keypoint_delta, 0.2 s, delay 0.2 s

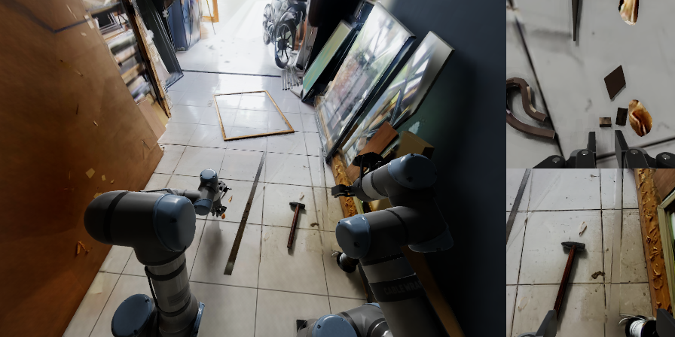R 353 562 429, 4 89 45, 100 1 -9, 88. L -170 960 592, 0 100 0, 94 0 -34, 21. Camera 986, 2 71 70, 100 -3 0

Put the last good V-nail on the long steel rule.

L504513509497499501505499497
